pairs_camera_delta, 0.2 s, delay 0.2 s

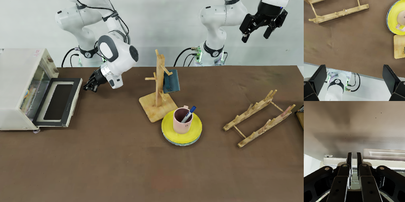R -336 -69 1082, -76 39 52, 2 82 -58, 10. L 376 -225 775, -1 59 81, -96 21 -17, 87. Camera 892, 1 -59 -81

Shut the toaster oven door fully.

R: position x=+3 y=-5 z=+20 rotation rx=-1.0 ry=+3.7 rz=-1.6 grip=-1 | L: position x=+0 y=+0 z=+0 grip=-1
